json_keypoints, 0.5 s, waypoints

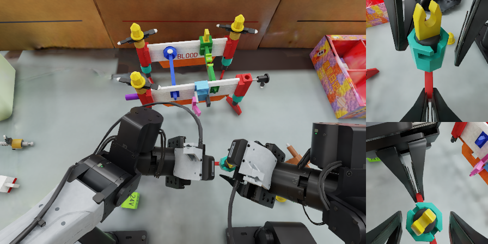R 161 -95 171, 40 64 -65, 91 -39 18, 54. L 173 -52 136, 4 -88 -47, -98 6 -20, 7. Camera 80 6 553, 43 -1 -90, -3 -100 0
{"right": {"points": [113.1, -172.7, 248.6, 128.0, -81.2, 163.9, 194.9, -109.7, 177.1]}, "left": {"points": [168.3, 54.4, 192.0, 159.7, -50.7, 133.1, 186.4, -52.3, 138.5]}}

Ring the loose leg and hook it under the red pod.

{"right": {"points": [100.0, -205.1, 284.1, 113.0, -114.3, 198.1, 180.8, -144.5, 209.2]}, "left": {"points": [175.6, 63.4, 172.4, 200.1, -28.0, 97.9, 218.8, -26.3, 104.7]}}
